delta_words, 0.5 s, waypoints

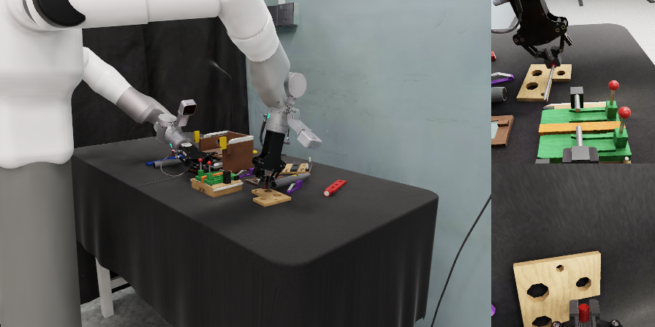R 47 317 979, -21 97 -15, -80 -26 -54, 10. L -108 313 1110, 59 31 -74, -78 0 -63, 16. Camera 360, 0 26 97, 100 1 0

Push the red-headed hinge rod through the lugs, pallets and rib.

R left 4 down 2 away 4 ccw 5 tipleft 1 close 10 L down 1 away 1 tipaway 0 close 16
